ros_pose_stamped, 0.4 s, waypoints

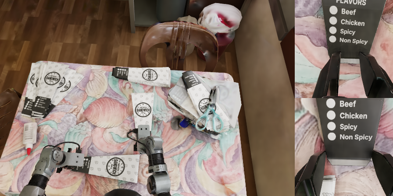R 338 -10 13, 22 5 -97, 9 -100 -3, 55. L 234 286 26, 1 -22 -98, -100 -4 0, 24. Camera 71 -39 1061, 44 3 -90, 8 -100 1
right_pose: {position: {x: 0.3380, y: -0.0098, z: 0.0132}, orientation: {x: -0.992, y: -0.045, z: -0.114, w: 0.020}}
right_gripper: {position: 0.0547}
left_pose: {position: {x: 0.2344, y: 0.2855, z: 0.0260}, orientation: {x: 0.715, y: -0.690, z: 0.079, w: 0.078}}
left_gripper: {position: 0.0236}

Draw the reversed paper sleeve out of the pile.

right_pose: {position: {x: 0.3411, y: 0.0133, z: 0.0135}, orientation: {x: -0.991, y: 0.054, z: -0.121, w: -0.008}}
right_gripper: {position: 0.0423}
left_pose: {position: {x: 0.2344, y: 0.2855, z: 0.0260}, orientation: {x: 0.715, y: -0.690, z: 0.078, w: 0.078}}
left_gripper: {position: 0.0237}
